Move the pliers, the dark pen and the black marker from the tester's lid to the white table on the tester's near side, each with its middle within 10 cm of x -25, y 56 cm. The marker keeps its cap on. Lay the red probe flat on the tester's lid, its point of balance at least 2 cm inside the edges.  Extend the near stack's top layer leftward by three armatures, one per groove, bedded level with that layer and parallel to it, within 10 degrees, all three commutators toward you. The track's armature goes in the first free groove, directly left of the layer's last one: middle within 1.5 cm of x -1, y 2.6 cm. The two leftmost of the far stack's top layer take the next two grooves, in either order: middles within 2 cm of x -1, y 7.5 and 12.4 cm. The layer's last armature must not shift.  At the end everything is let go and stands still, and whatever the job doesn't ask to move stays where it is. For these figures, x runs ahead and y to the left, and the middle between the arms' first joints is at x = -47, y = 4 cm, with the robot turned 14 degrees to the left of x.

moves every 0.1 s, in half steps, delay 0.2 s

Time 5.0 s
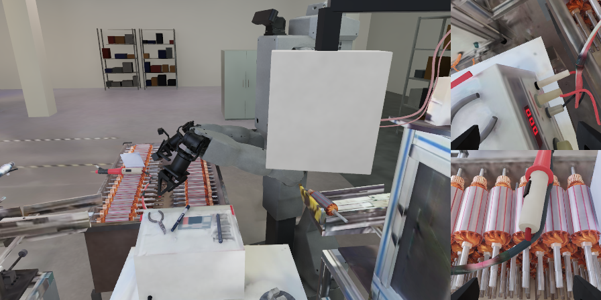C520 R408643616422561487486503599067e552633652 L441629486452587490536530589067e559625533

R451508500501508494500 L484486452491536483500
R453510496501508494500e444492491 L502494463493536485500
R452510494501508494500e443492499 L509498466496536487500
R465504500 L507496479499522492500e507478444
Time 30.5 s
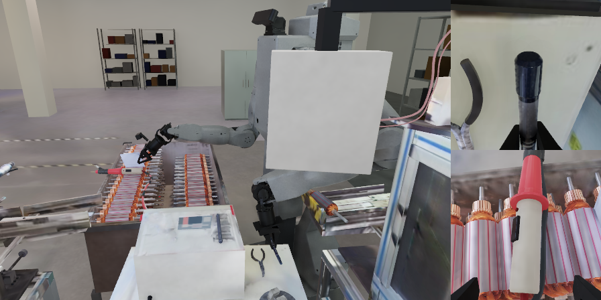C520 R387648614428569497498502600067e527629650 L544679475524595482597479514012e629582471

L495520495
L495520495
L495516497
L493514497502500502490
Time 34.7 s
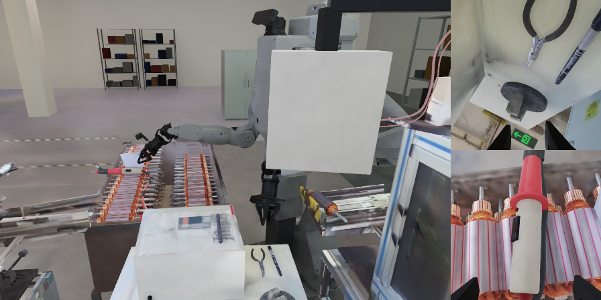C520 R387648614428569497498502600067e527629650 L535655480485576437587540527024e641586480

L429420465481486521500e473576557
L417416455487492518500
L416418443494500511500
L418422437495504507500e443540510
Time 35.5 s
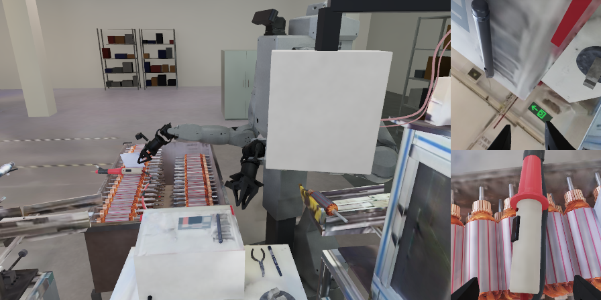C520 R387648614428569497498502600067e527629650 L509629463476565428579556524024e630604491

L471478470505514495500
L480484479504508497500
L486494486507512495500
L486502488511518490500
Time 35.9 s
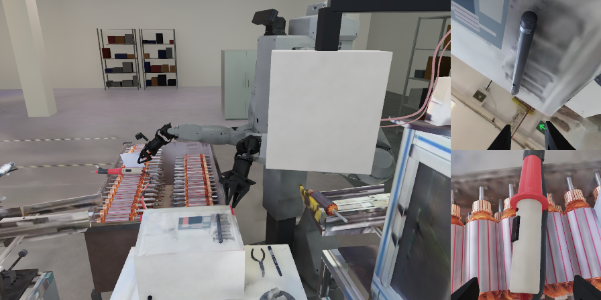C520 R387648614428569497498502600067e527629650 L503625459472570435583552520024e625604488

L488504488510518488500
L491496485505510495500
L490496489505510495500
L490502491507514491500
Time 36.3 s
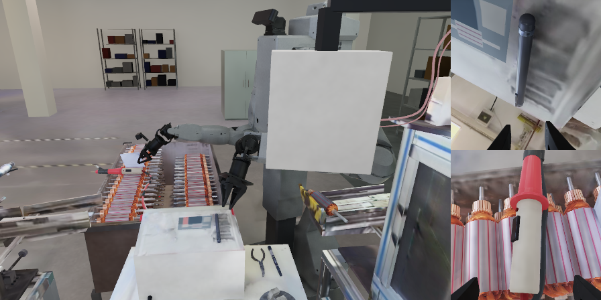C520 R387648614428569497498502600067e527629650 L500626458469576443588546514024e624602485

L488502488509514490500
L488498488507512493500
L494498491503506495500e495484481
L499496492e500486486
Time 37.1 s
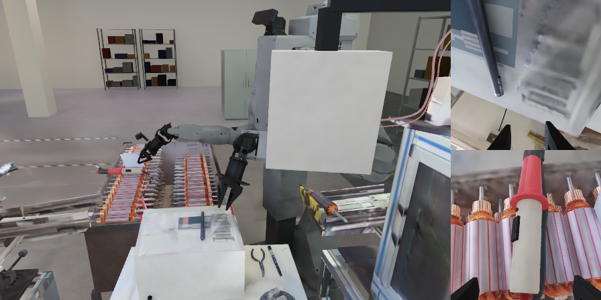C520 R387648614428569497498502600067e527629650 L497626457469582452592539507024e620599481

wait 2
L474504504508504497505
L449506509517508491505
L430500506521508490500
L423496503519508491500
L449494500511506494500e440494482
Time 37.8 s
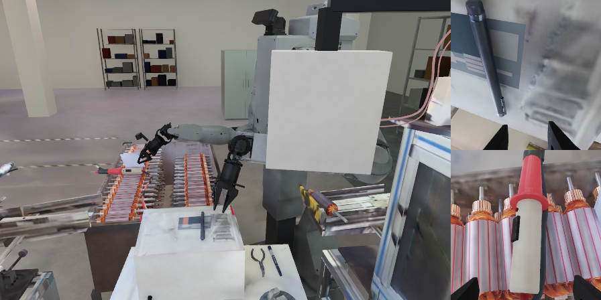C520 R387648614428569497498502600067e527629650 L491629459472587461594534507028e614600480

L462512502513504492500e455490483
L475526498512504488500
L478528491512502488500
L486522498509502492500
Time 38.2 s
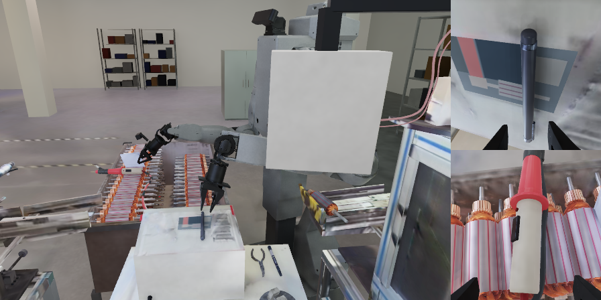C520 R387648614428569497498502600067e527629650 L483633459476593470596527507028e603600478

L494520503507502495500e490488489
L501520504505502495500e497482484
L503516495
L500508486500500498500
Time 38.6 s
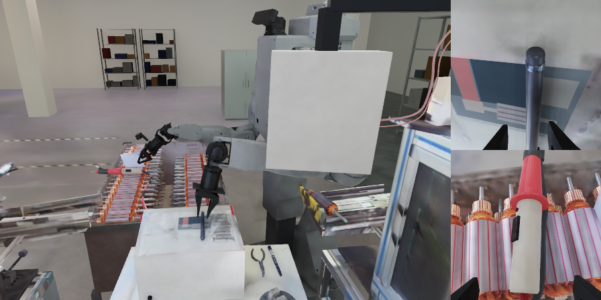C520 R387648614428569497498502600067e527629650 L482638462481596478598521506028e599600477

L497508494502500498500
L498512498503500495500e494486487
L500510500e495482485
L500500500500500500500
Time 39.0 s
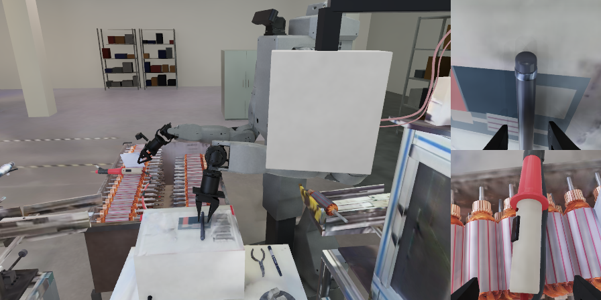C520 R387648614428569497498502600067e527629650 L481640459483596478598519507028e599599476

L500500500
hold
hold
hold
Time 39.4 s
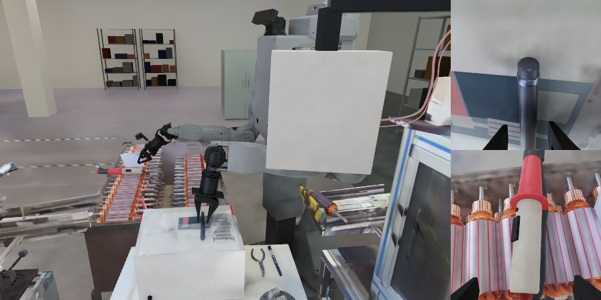C520 R387648614428569497498502600067e527629650 L481640459483596478598519507028e599597474

L500502500
L500504500
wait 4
L500502502502500500473
L500502500500500500472
L500502500500500500486
L500500500500500500491
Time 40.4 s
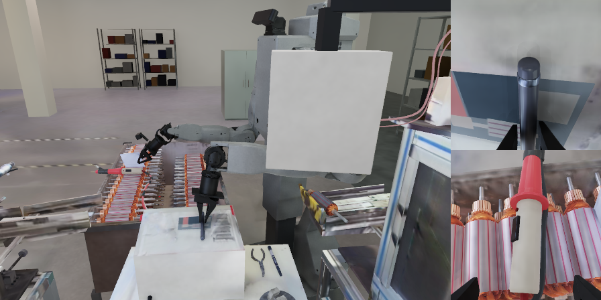C520 R387648614428569497498502600067e527629650 L481640459483596478598519507010e599597475

L500500500500500500491
L500502502500500500491
L500500500
L502500500
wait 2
L512464520494498513491
L523424543486496525491
L547436553487498516491
L560470543493498505491
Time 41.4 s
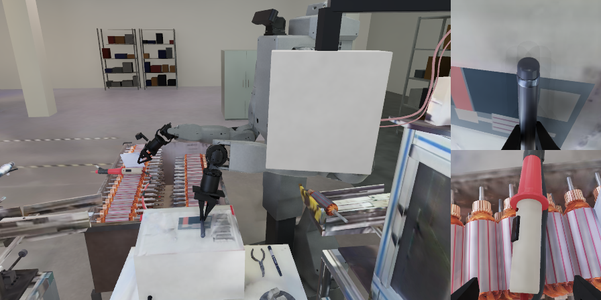C520 R387648614428569497498502600067e527629650 L482633463475593474595529509010e603596474

L566496534497496496491e558460480
L571504535497496494491e555454477
L570504531497498492491
L570504529497496492491
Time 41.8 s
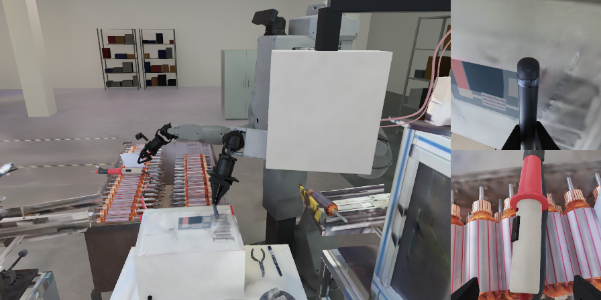C520 R387648614428569497498502600067e527629650 L494630471474592470595530511010e614591472

L570512531501496492491
L572516533500496490491
L572522529500496490491e537450482
L569524527500494490491e533446478
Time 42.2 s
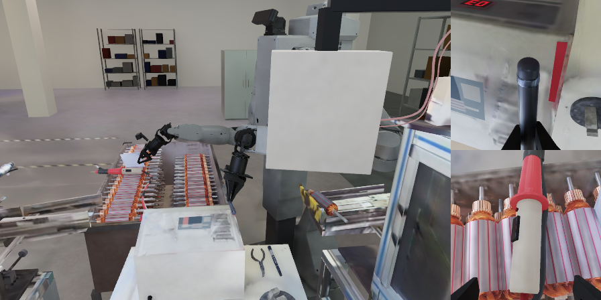C520 R387648614428569497498502600067e527629650 L506631477478592469595527514010e623583469

L566530517500496488491
L561536516500496488491
L557548515502494488491
L554554509502494486491
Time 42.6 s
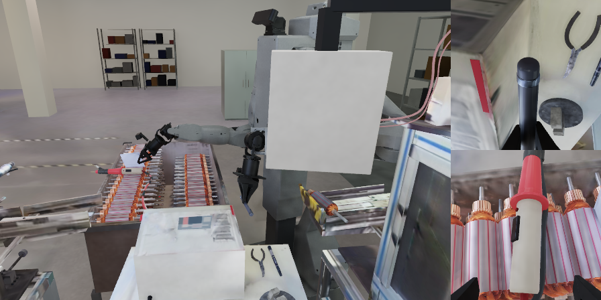C520 R387648614428569497498502600067e527629650 L519637481487594469597519518010e629577468

L550554498503498483491
L550556494505500483491
L549558492507500479491
L547556490507502479491e499488492
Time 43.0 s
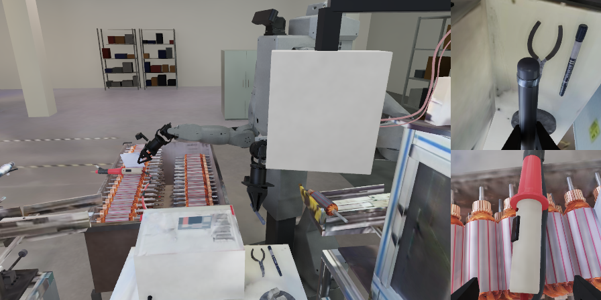C520 R387648614428569497498502600067e527629650 L529647483497596471597509520010e633576469

L547554488506504477491e494488491
L541546479504506477491
L535546476505504479491
L537550482507502479491
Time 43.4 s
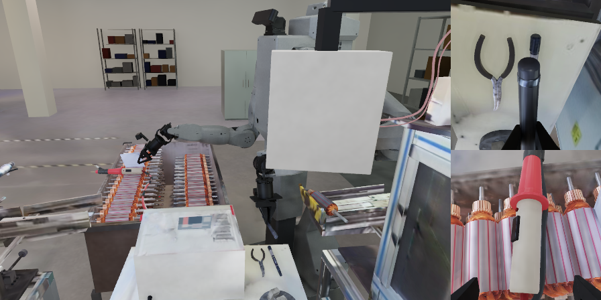C520 R387648614428569497498502600067e527629650 L540660482512596476598492518010e633576469

L536556486507502479491
L535560488509502478491e482516503
L513534492504502489491e483504495
L500524486503500493491
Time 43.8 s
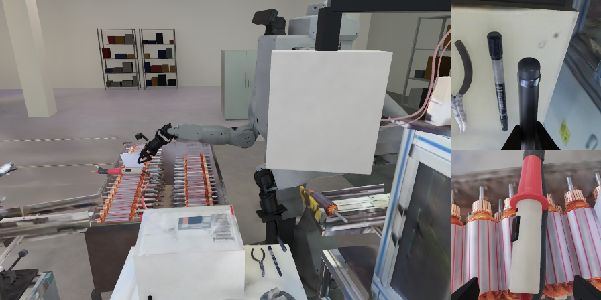C520 R387648614428569497498502600067e527629650 L548671479527594480596475515010e632578469

L496526478501500494491
L501536484503498491491
L504526499503500495491
L500520502504500497491e487502496
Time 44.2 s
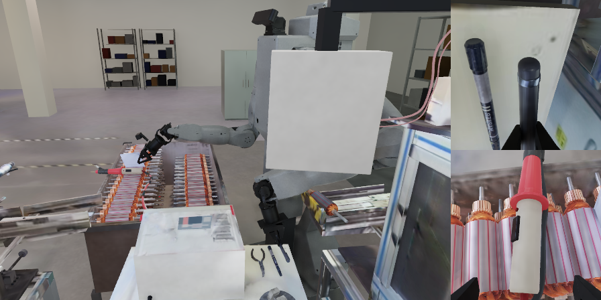C520 R387648614428569497498502600067e527629650 L550677475532593482594470515010e629581470

L500518498e485500492
L492514487500498498491
L489508482
L490510491
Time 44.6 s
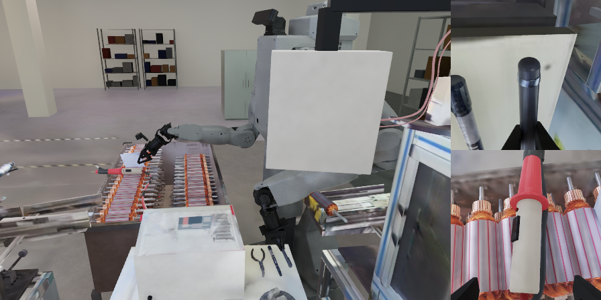C520 R387648614428569497498502600067e527629650 L552682477535592484593467515010e628583471

L494512499502500500491
L498514498e485502496
L495514497502500498491e485500492
L493504493
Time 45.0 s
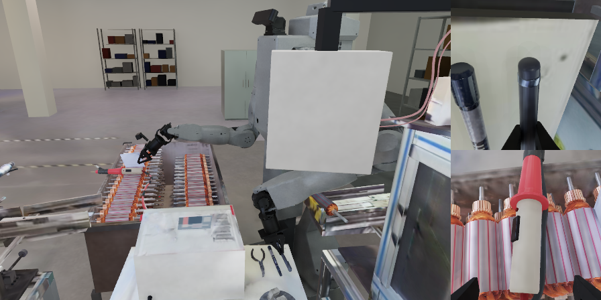C520 R387648614428569497498502600067e527629650 L551685476536592485593466515010e627584471

L490496488
L495496493
L497496496
L497498496
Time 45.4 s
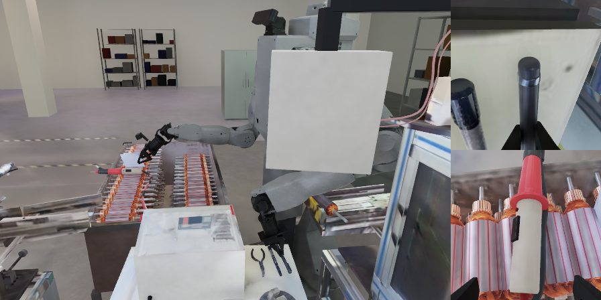C520 R387648614428569497498502600067e527629650 L551686476537592485593465515010e625585471

L497498496
hold
hold
hold
hold
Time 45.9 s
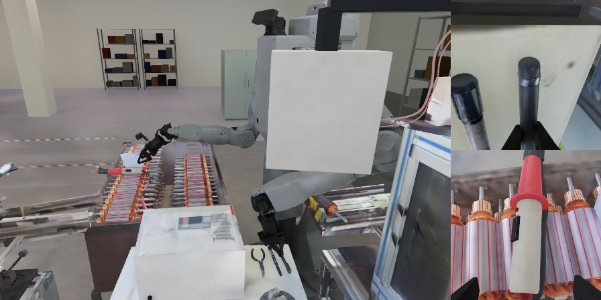C520 R387648614428569497498502600067e527629650 L551686476537592485593465515010e625584471

L500500500500500500515
L500500500500500500515
L500500500500500500513
hold
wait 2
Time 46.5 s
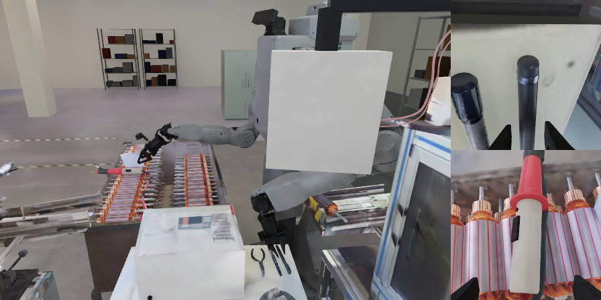C520 R387648614428569497498502600067e527629650 L551686476537592485593465515023e625584471

hold
L500478500
L500454500
L497436505497490509500
L494434513496482515500
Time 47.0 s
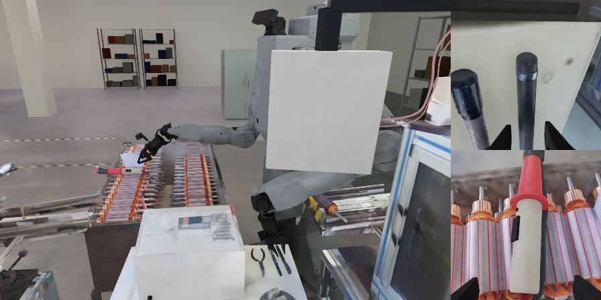C520 R387648614428569497498502600067e527629650 L550682476536592485593466514023e626582469

L500462524495478519500
L501488530495476521500e521470492
L502504538495472521500e525488504
L502504536493472521500
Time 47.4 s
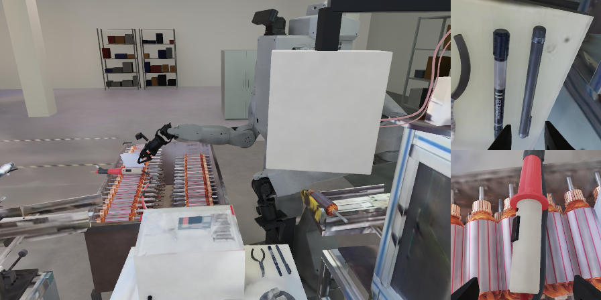C520 R387648614428569497498502600067e527629650 L545672478523596486594482530023e629574466

L497484531494472525500
L504470534498474525500
L515436530502478524500
L520404521504482526500e577436512
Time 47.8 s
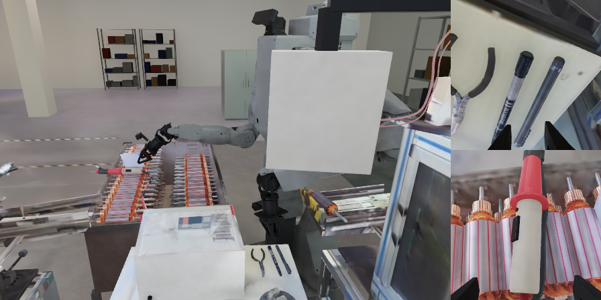C520 R387648614428569497498502600067e527629650 L543669483508599485588500548023e634572467

L524372510508488525500e600432526
L526342508513490528500e629448556
L528360512512492524500e622466563
L542332507517496528500e654480598
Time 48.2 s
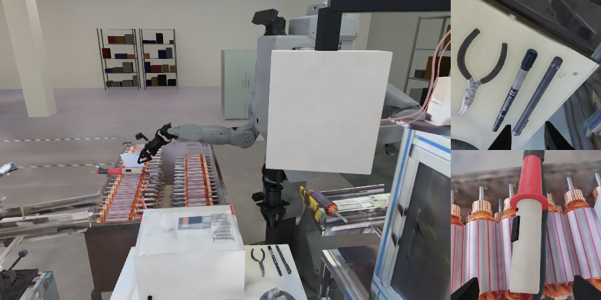C520 R387648614428569497498502600067e527629650 L543661483501599486585506552023e641568468

L543352505514496522500e642496600
L558328496516498524500e662512633
L560350492513498520500e643522630
L586344484514504522500e661538676
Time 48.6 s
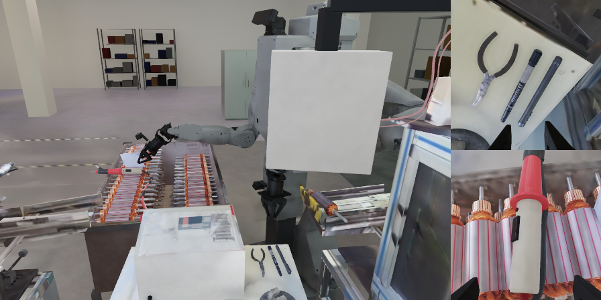C520 R387648614428569497498502600067e527629650 L542649485493599492584510553023e650568474

L585380486509502517500e632544660
L605376483511506518500e633554691
L618390480509510519500e623564715
L628402477508514521500e612572733
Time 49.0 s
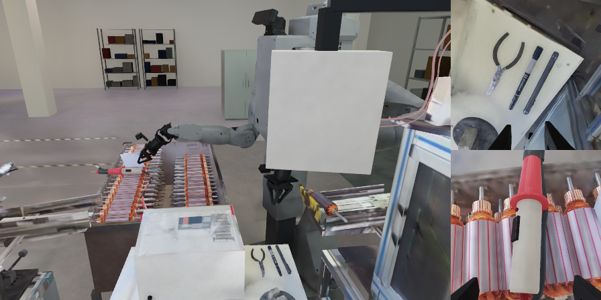C520 R387648614428569497498502600067e527629650 L546635485484599499584515552023e662573488

L616424481507512515500e584576711
L603442485504508512500e558580689
L607454484502510512500e548574693
L608464488502512512500e537570686
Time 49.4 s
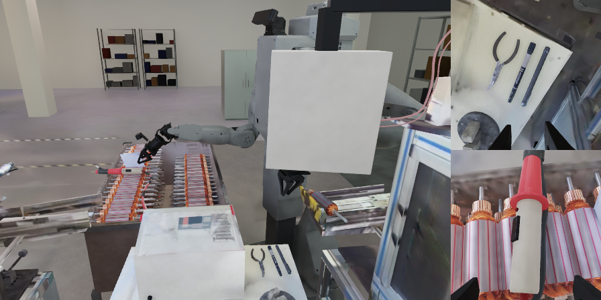C520 R387648614428569497498502600067e527629650 L554626483477597503586519548023e671579505

L602474491504512512500e527566676
L582484494504508510500e507566651
L570488496503506508500e497562630
L559494500503506508500e492552609
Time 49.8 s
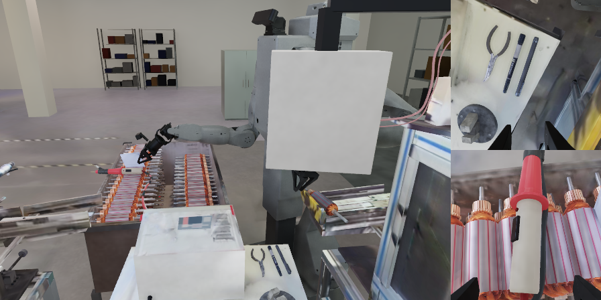C520 R387648614428569497498502600067e527629650 L564622481473596505587522544023e675587523

L543496501503504508500e489538583
L527500504
L516500501502500502500
L516500501502502502500
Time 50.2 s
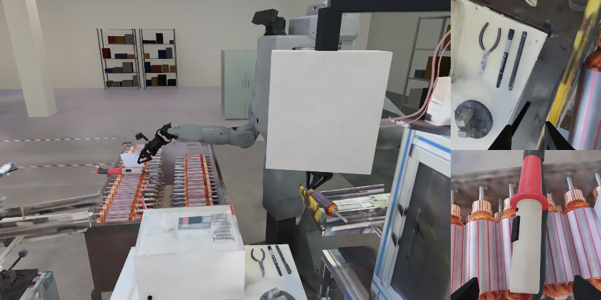C520 R387648614428569497498502600067e527629650 L573621481469595508588525541023e675593538

L520500499500504502500e492514528
L521502503e491516532
L511504502
L504502501
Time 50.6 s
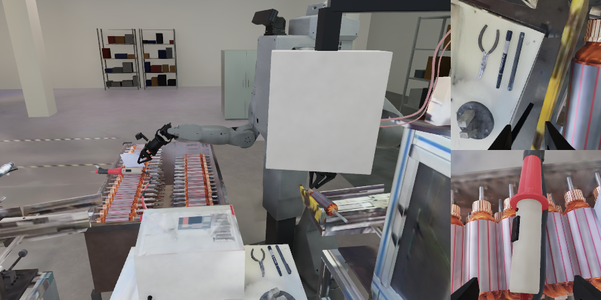C520 R387648614428569497498502600067e527629650 L575620481468594509588526538023e675594541

hold
hold
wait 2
L517504505502500500535
L534506511502502500535
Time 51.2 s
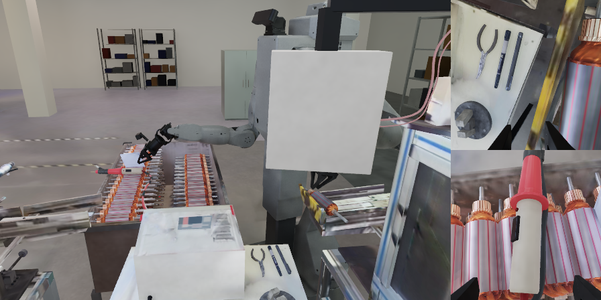C520 R387648614428569497498502600067e527629650 L576620481468594509588527539023e675595544

L547510513502500500522
L549514516502500498500e507498564
L541520515e496508561
L533526515500502502500
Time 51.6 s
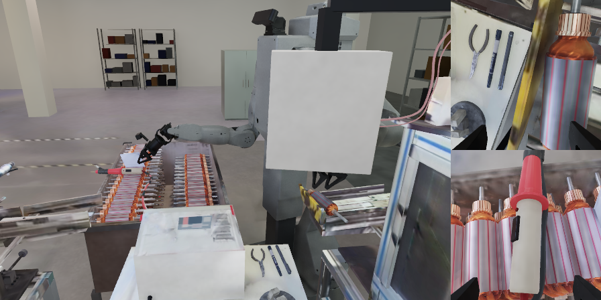C520 R387648614428569497498502600067e527629650 L583621482469594510589526537057e676594550

L522534509
L515542504500502500500
L507542503e480522526
L500534502500502500500e475526520
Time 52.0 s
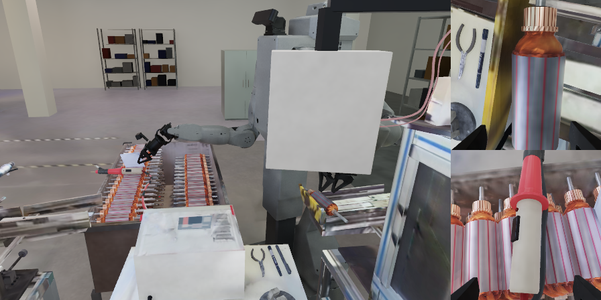C520 R387648614428569497498502600067e527629650 L588627484468594510590527535057e675595559

L494528503
L494516503
L498512500
L496512501
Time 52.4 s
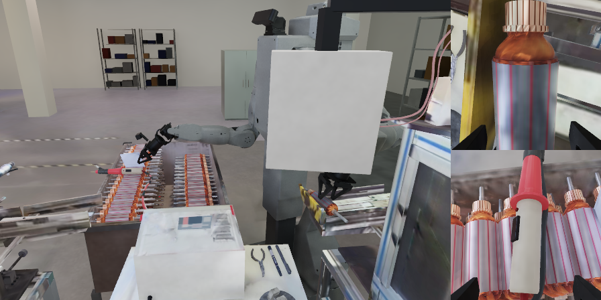C520 R387648614428569497498502600067e527629650 L587633485469594511590526534057e672598562

L496516501
L492516503
L494516503
L494512503
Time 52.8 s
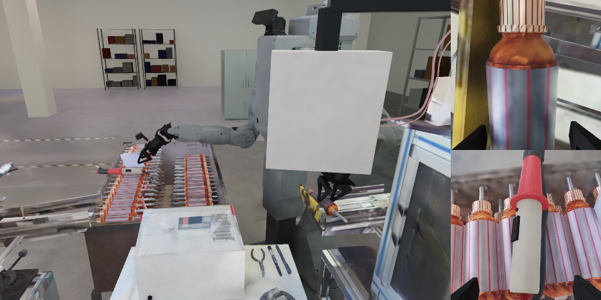C520 R387648614428569497498502600067e527629650 L587635485469595510590526534057e671599563

L496508501
Le490510504
hold
hold
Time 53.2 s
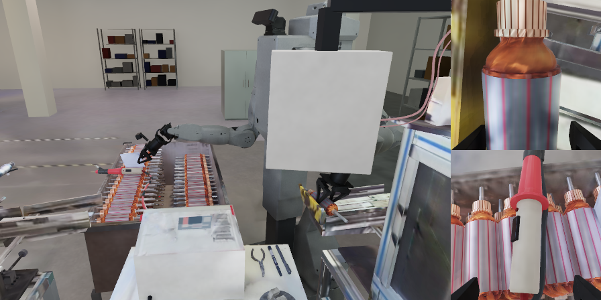C520 R387648614428569497498502600067e527629650 L586637485469594510590526534057e670600563

hold
hold
hold
L502500502502500500460
L500500502502500500460
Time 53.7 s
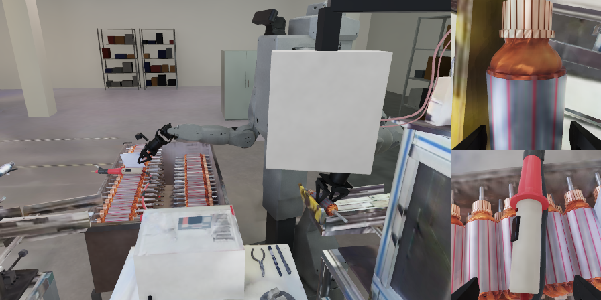C520 R387648614428569497498502600067e527629650 L586637485468594510590527534057e670601564

L502500502500502498460
L502500500500502498460
L502500500500500498460
hold
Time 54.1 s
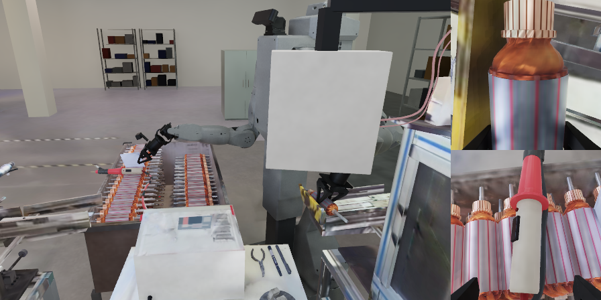C520 R387648614428569497498502600067e527629650 L586637485468594510590527534048e670601564

hold
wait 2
L500480498500502502490
L497458496499504504490
L485424496497508509490
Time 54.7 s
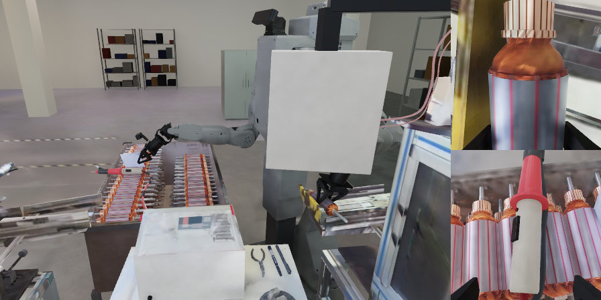C520 R387648614428569497498502600067e527629650 L586637485468594511590526534048e670600563

L462388492495512517490
L425402502493526517490
L407438513494534513490
L433470513497522509490e511484431
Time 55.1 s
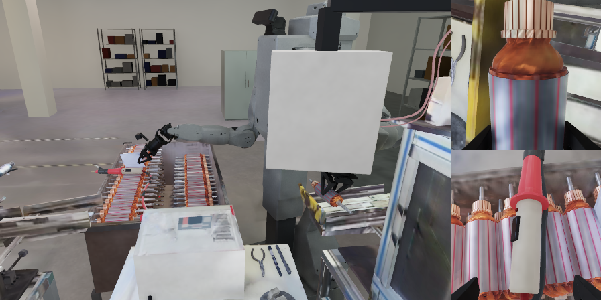C520 R387648614428569497498502600067e527629650 L586624484469594513593526527048e673597556

L431478513498522511490e507484432
L430488516495526505490
L417498528498532502490
L403494528500530510490e482494404
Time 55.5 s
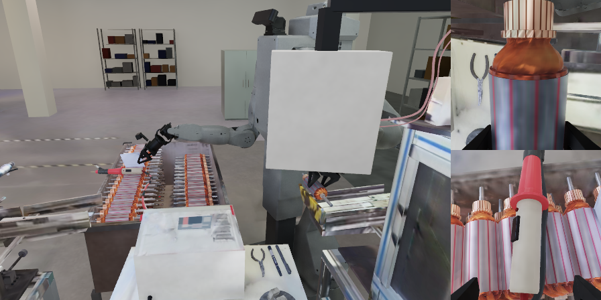C520 R387648614428569497498502600067e527629650 L576624488475595518597523511048e674595541

L409494525497528509490e482488402
L419500528497526507490
L421502535499524506490
L417498536502520510490e465492411
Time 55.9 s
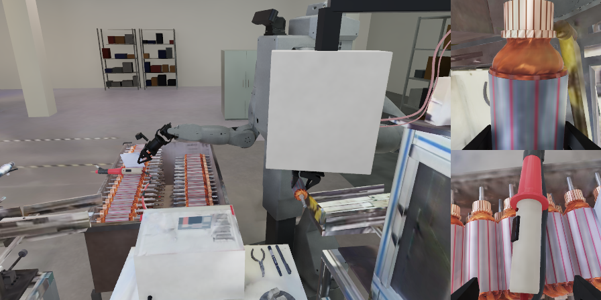C520 R387648614428569497498502600067e527629650 L563628495481595523597521491048e671594526

L415496538502520510490e465482400
L419498538501522508490e456480394
L417500540501522506490
L415496538503520508490
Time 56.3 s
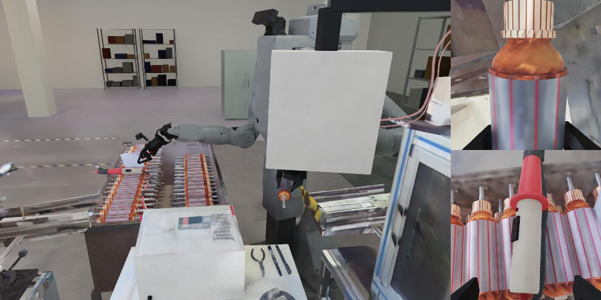C520 R387648614428569497498502600067e527629650 L552633503486595527596520478048e664593511

L415494538502520510490e433484402
L415494538504518510490e428472394
L421496537501518508490e426470399
L419498540503520508490e415486413
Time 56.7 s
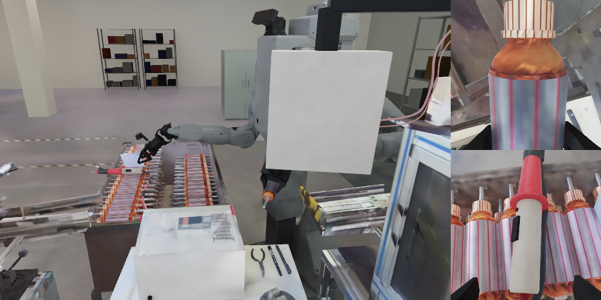C520 R387648614428569497498502600067e527629650 L541637510491595530592519467048e654592496

L413492539504518510490
L410492541504518510490e404516449
L407496550506518509490e396526459
L402500555505520507490e385534466
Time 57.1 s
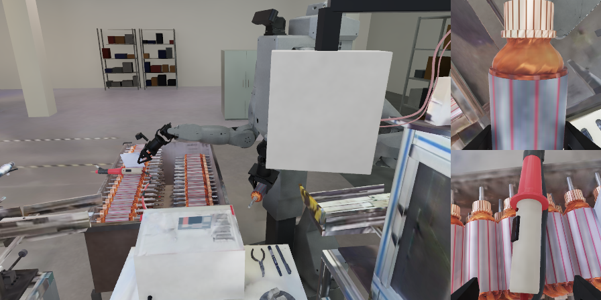C520 R387648614428569497498502600067e527629650 L532642517496595531588518457048e641591484

L396500558505522507490e378542476
L389502563505524507490e367548484
L382504570507526507490e357554491
L377506577507526507490e350554499
